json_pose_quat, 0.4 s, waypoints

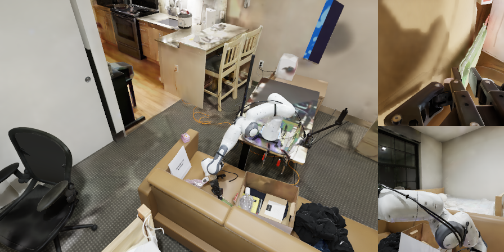R 609 -193 22, 39 65 -65, 16 65 74, 18. Camera 1578 46 1680, -65 -36 -66, -48 87 0
{"arm": {"position": [0.609, -0.193, 0.022], "rotation": [0.152, 0.153, 0.895, 0.390], "gripper": 0.018}}

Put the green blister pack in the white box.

{"arm": {"position": [0.583, -0.234, 0.188], "rotation": [0.149, 0.151, 0.894, 0.394], "gripper": 0.000}}
